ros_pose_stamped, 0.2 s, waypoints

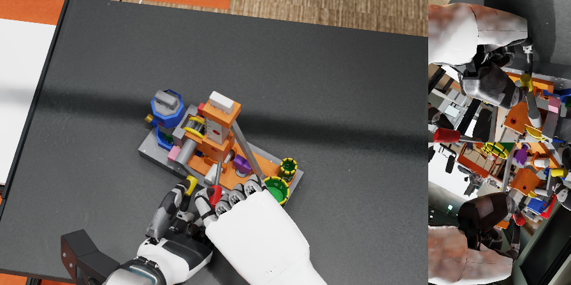R 291 -6 161, 72 44 -53, 14 67 73, 13, tips 10 89 181, 0 118 180, -11 82 116, -28 85 117, -46 87 119. L 333 39 55, 99 -15 -3, 5 11 99, 15, tips 6 -86 182, -4 -119 178, -16 -84 118, -33 -83 117, -51 -87 118. Camera 93 -33 765, 40 6 -91, 14 -99 0
right_pose: {position: {x: 0.2914, y: -0.0061, z: 0.1610}, orientation: {x: 0.218, y: 0.848, z: 0.345, w: 0.337}}
right_gripper: {position: 0.0134}
right_thumb: {thumb_x: 0.0104, thumb_y: 0.0892, thumb_z: 0.1808}
right_index: {index_x: -0.0002, index_y: 0.1181, index_z: 0.1800}
right_middle: {middle_x: -0.0107, middle_y: 0.0822, middle_z: 0.1162}
right_ring: {ring_x: -0.0281, ring_y: 0.0846, ring_z: 0.1169}
right_little: {little_x: -0.0460, little_y: 0.0869, little_z: 0.1188}
left_pose: {position: {x: 0.3329, y: 0.0393, z: 0.0547}, orientation: {x: 0.517, y: 0.498, z: 0.424, w: 0.553}}
left_gripper: {position: 0.0146}
left_thumb: {thumb_x: 0.0059, thumb_y: -0.0856, thumb_z: 0.1821}
left_index: {index_x: -0.0041, index_y: -0.1191, index_z: 0.1780}
left_middle: {middle_x: -0.0157, middle_y: -0.0835, middle_z: 0.1181}
left_ring: {ring_x: -0.0330, ring_y: -0.0831, ring_z: 0.1166}
left_little: {little_x: -0.0508, little_y: -0.0867, little_z: 0.1177}

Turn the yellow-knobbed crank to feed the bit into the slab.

right_pose: {position: {x: 0.2915, y: -0.0063, z: 0.1607}, orientation: {x: 0.218, y: 0.848, z: 0.345, w: 0.337}}
right_gripper: {position: 0.0000}
right_thumb: {thumb_x: 0.0104, thumb_y: 0.0891, thumb_z: 0.1809}
left_pose: {position: {x: 0.3307, y: 0.0362, z: 0.0566}, orientation: {x: 0.515, y: 0.500, z: 0.423, w: 0.553}}
left_gripper: {position: 0.0000}
left_thumb: {thumb_x: 0.0059, thumb_y: -0.0854, thumb_z: 0.1822}
left_middle: {middle_x: -0.0156, middle_y: -0.0836, middle_z: 0.1179}
